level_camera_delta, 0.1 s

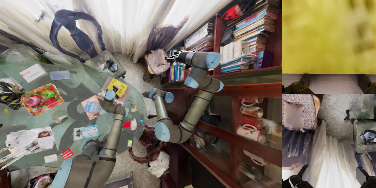R 377 585 281, -24 87 42, -87 0 -49, 87. L -88 966 -32, 0 100 0, 82 0 -57, 87. Camera 996, 23 97 -4, 97 -23 0

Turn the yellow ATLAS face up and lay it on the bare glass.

L510500513500500500500
